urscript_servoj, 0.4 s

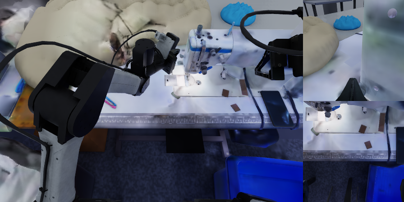R joints -12 78 99 -85 -7 -12, 275 -270 317, 45 2 -89, 2 -100 -1, 98. L joints -26 131 77 45 21 3, 526 -91 134, 68 -72 -14, -73 -69 0, 0. Camera 48 2 571, 51 1 -86, 1 -100 0
servoj([-0.2129, 1.3551, 1.7222, -1.4831, -0.1169, -0.2090]) # right
rq_move(0) # right
servoj([-0.4464, 2.2795, 1.3391, 0.7879, 0.3613, 0.0526]) # left
rq_move(255) # left

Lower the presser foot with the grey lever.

servoj([-0.4625, 2.3257, 1.4048, 0.7532, 0.3967, 0.0575]) # left
